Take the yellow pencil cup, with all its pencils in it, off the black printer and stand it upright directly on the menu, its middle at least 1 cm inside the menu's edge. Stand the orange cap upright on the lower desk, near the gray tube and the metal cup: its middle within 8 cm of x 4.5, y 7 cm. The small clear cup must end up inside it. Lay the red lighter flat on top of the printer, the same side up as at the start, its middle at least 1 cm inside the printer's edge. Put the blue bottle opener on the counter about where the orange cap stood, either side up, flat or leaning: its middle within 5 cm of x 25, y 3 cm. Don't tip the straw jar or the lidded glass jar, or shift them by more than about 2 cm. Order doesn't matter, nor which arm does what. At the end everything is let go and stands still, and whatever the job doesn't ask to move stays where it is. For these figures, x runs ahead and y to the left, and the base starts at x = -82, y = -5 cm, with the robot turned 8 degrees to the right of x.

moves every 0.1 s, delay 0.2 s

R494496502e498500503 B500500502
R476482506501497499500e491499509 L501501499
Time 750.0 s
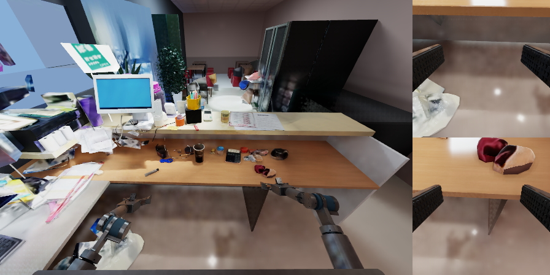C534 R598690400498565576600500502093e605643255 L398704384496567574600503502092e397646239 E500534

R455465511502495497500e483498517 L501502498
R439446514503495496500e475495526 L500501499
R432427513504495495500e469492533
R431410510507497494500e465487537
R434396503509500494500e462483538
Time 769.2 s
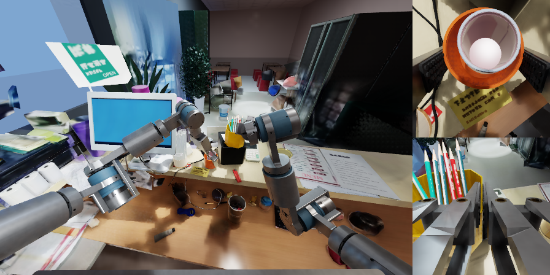C534 R549587397525547585595506468002e564608302 L506632387528593525565501424069e424576320 E500534

R504494499 L497499489
R506495499 L497500488
R508497498 L497500487
R509498497 L498500487
R508498497 L498500488
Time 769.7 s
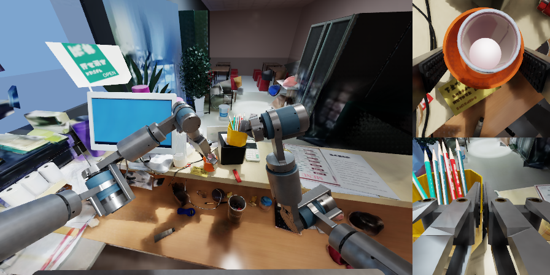C534 R551584396525547585595506468002e565607303 L505631381528593525565501424069e421580320 E500534

R508499498 L497501488
R508499498 L497500487
R508499497 L498500487e499512497
R508499498 L498500488e500511497
R508497498 L498501488
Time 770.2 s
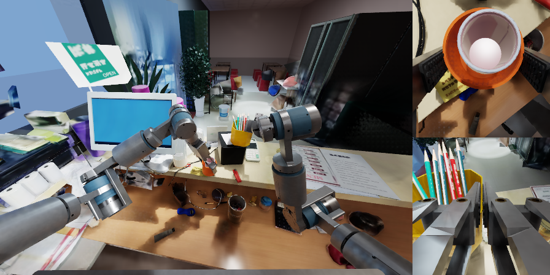C534 R556583394525547585595506468002e567607304 L503631373527593525565502424069e418584320 E500534

R508496498 L498500487
R508496498 L497500486
R507497498 L497500488
R506496498e497499499 L498499489
R506494498e496498500 L498497489
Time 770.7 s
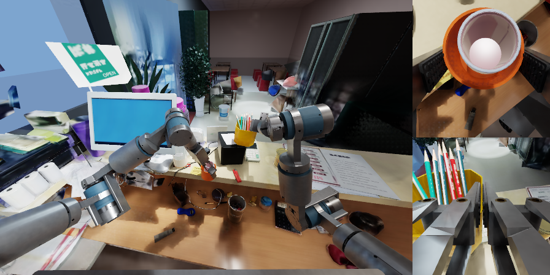C534 R560582393525547585595506468002e569607305 L503631367528593525566501424069e417588319 E500534

R506494498 L498496489
R505495498 L498497490
R504497499 L499498493
R503497499 L499497495
R503496499 L499495495
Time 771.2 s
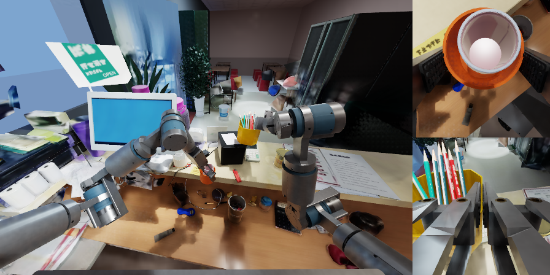C534 R562579392525547585595506468002e569607305 L501629361528592526566501425069e417590318 E500534

R503496499 L499495495
R503497499 L499496495
R503497499 L499496496
R503497500 L500496497
R502498500 L500497497
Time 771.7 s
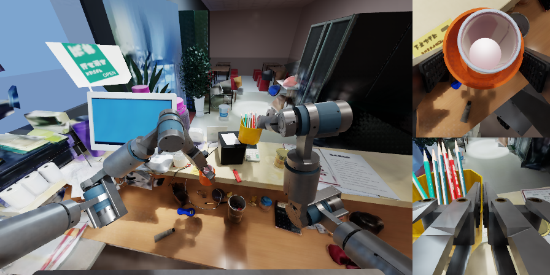C534 R564578392525547585595506468002e569606306 L501628358528593525566501425069e417590318 E500534

R502498499e495500498 L500497497
R502498499e495499498 L500497497
L500498498
R501498500 L499498498
R501498500 L499497498
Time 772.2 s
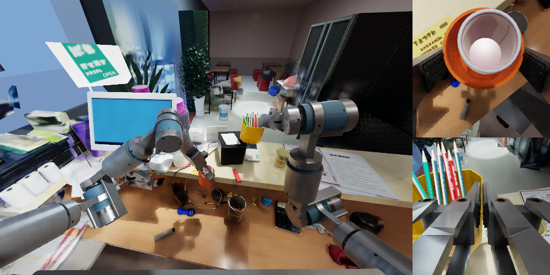C534 R566577391526547585594506468002e569605306 L500627357528593525566500425069e417590318 E500534

R501499500 L500497498
R501499500 L500497497
R501498500 L500497497
R502498499 L500497497
R502498499 L500497497
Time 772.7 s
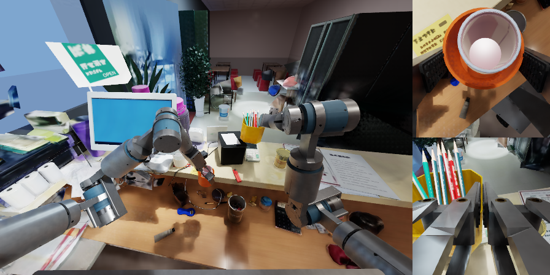C534 R566576391526547585595506468002e569605306 L500625355528593525566501425069e417589318 E500534

L500497498
hold
hold
hold
hold
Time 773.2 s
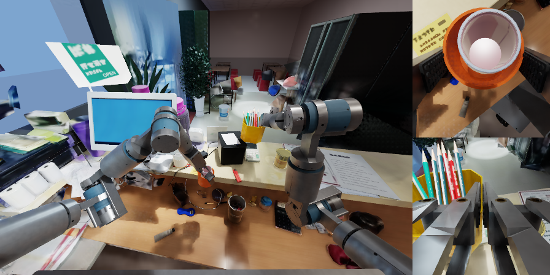C534 R566576391525547585595506468002e570605306 L500624354528593525566501425069e417589318 E500534

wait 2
R512504503499502501498e504503499
R545516510498506503498e516512497
R589531515498511504498e533525491
R628542509498516504498e546534484
R654545494499520503498e554537477
R664541475500522500498e556535471
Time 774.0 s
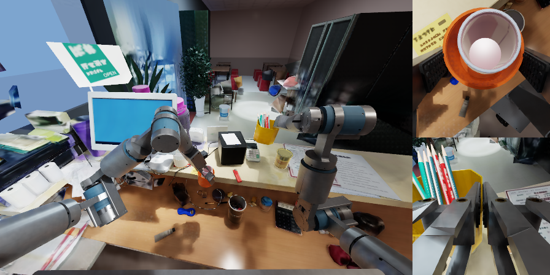C534 R592584395532550581590510458002e578611303 L500624354528593525566501425069e417589318 E500534

R654529460501521496498e552529469
R625516456501518494498e543521472
R576506468500512495498e527511482
R529502486500504498498e511503493
R505500497
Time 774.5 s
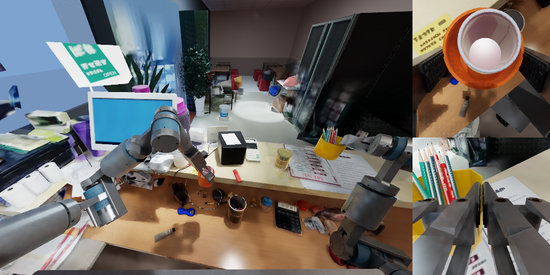C534 R666599380560547565571507429002e602626291 L500624354528593525565501424069e417589318 E500534

hold
hold
hold
L500505500500501500490e498505498
L502519501500504499490e496515495
L504537500499507499490e494529489
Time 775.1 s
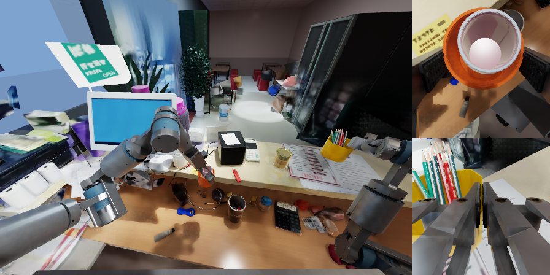C534 R669600378561547564570506429002e605627289 L500624354528593525565501424069e417590318 E500534

L504555498498509499490e493540483
L505569495498512499490e491547476
L503579489498513499490e489551469
L500584482499514499490e489553463
L498586476500515500490e489550458
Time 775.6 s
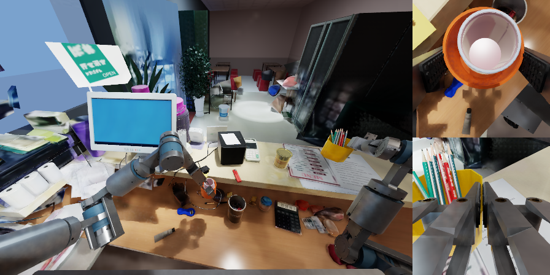C534 R669600378561547564570506429002e605627289 L503649353534592518551499414069e414607309 E500534

L496583470500514501490e490545456
L495575466500513501490e491538457
L496563467500512500490e491530461
L496547472500509500490e493521469
L497528482500505500490e495512481
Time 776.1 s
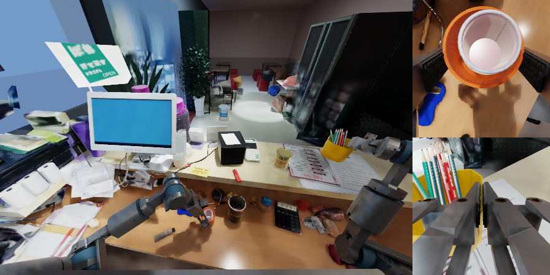C534 R669600378561547564570506429002e605627289 L501691340537592510525500403069e409629290 E500534

L498511493e498505492
L499502499
hold
hold
hold
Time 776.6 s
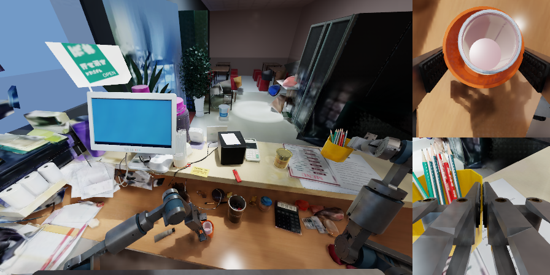C534 R669600378561547564570506429002e605627289 L500702333537593507519500402069e407635282 E500534

R500506500 L500501500
R500512500 L500503499
R500510500 L500502500
R500510501 L500503500e507505491
R500511501 L500505500e508506489
R499512500 L501506499
R499511500 L500505500
